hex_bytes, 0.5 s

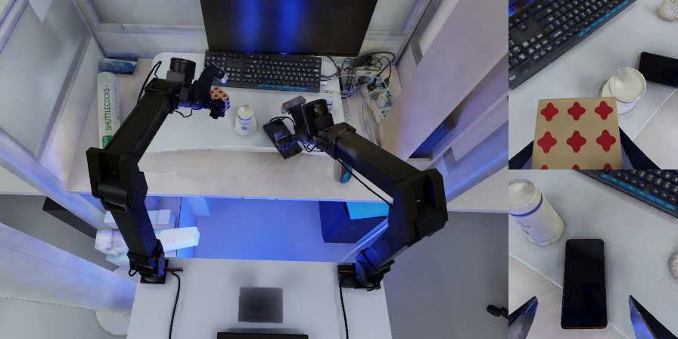R 125 781 536, -32 74 60, 88 0 48, 86. L -105 742 612, 46 74 50, 73 1 -68, 56. Camera 930, 1 89 46, 100 -1 0

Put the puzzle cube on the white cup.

80080080080080080000388483A7FF72C7F58AC865
